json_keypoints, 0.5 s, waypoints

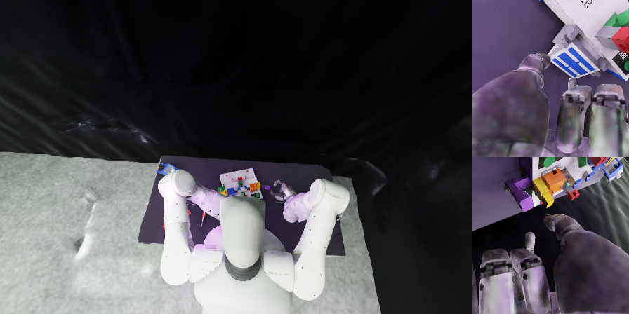R 461 -169 150, 37 60 -71, -86 51 -2, 25, tips -39 -78 198, -35 -109 197, -18 -75 99, 1 -78 91, 19 -87 80. L 331 -6 78, 45 14 -88, 26 -97 -2, 43, tips -47 71 199, -46 124 200, -17 75 101, 3 76 93, 21 82 84. Camera -86 36 1324, 53 2 -85, 8 -100 2
{"right": {"points": [415.8, -240.2, 235.6, 480.1, -180.2, 150.9, 441.1, -156.9, 150.0], "thumb": [-38.9, -77.6, 198.4], "index": [-35.0, -108.7, 196.5], "middle": [-17.6, -74.7, 98.9], "ring": [1.1, -78.3, 90.5], "little": [19.3, -86.8, 80.1]}, "left": {"points": [277.2, -23.3, 183.5, 339.2, -36.6, 76.8, 322.7, 24.3, 78.3], "thumb": [-46.9, 70.7, 198.9], "index": [-46.1, 124.4, 200.0], "middle": [-16.6, 74.8, 100.8], "ring": [2.8, 75.5, 92.7], "little": [20.6, 82.5, 84.1]}}

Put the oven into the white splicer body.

{"right": {"points": [415.7, -240.2, 235.5, 480.7, -180.6, 150.8, 440.4, -156.4, 149.9], "thumb": [-38.6, -78.4, 198.1], "index": [-34.8, -108.3, 196.3]}, "left": {"points": [272.6, 104.2, 186.7, 332.7, 86.4, 79.3, 287.2, 130.9, 66.2]}}
